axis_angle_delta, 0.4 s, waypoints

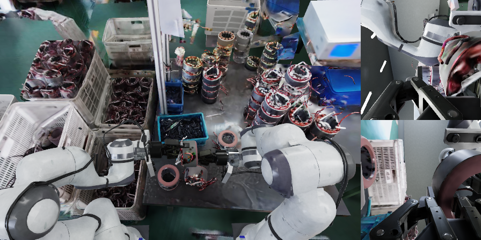R 332 -12 219, 1 100 1, 1 -1 100, 25. L 328 11 321, -1 -100 2, -1 -2 -100, 63. Camera -99 47 1163, 57 -1 -82, -2 -100 -1

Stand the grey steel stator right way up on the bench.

right position: 0.0 0.0 0.1; rotation: -0.32 -0.32 0.89 0.1; gripper: 0.0
left position: 0.2 -0.1 -0.7; rotation: 1.00 -0.08 0.00 1.1; gripper: 2.0
